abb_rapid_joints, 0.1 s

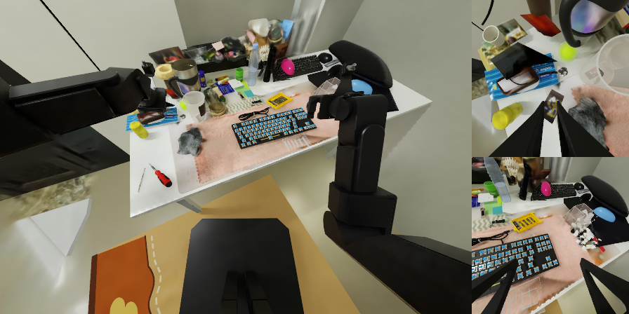R joints -18 13 -2 -113 -5 0 76, 601 -279 146, 82 -11 -56, -4 -99 13, 99. L joints 70 -52 -84 102 77 51 -56, 627 304 110, 48 9 -88, 2 -100 -9, 19. Torso joints 120. Base. Camera 219 26 447, 50 0 -86, -1 -100 0
T_ROB_R: MoveAbsJ [-18.0,12.8,-1.6,-112.9,-5.2,-0.1,75.6], vmax, fine, tool0;
T_ROB_R: g_MoveTo 99.2;
T_ROB_L: MoveAbsJ [70.3,-51.9,-84.3,101.5,77.2,51.5,-56.2], vmax, fine, tool0;
T_ROB_L: g_MoveTo 18.9;
Set_torso [120.0];
Set_base [0.0,0.0,0.0];

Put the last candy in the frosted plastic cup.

T_ROB_L: MoveAbsJ [74.1,-51.9,-86.3,99.7,76.5,42.5,-61.8], vmax, fine, tool0;
T_ROB_L: g_MoveTo 0.0;
